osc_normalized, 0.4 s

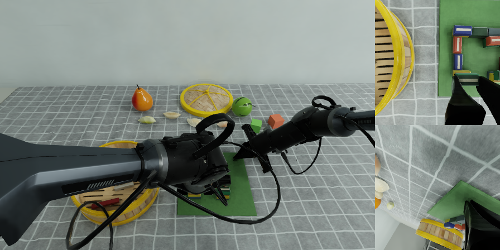R 382 -130 19, 10 60 -79, -89 -30 -34, 0. L 262 6 62, 31 2 -95, -1 -100 -2, 31. Camera 4 27 507, 73 -1 -68, -1 -100 0

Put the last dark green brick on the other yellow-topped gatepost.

[-0.006, -0.006, -0.012, -0.012, 0.007, 0.007, 1.00, 0.004, -0.010, 0.005, 0.000, -0.019, -0.011, 0.50]
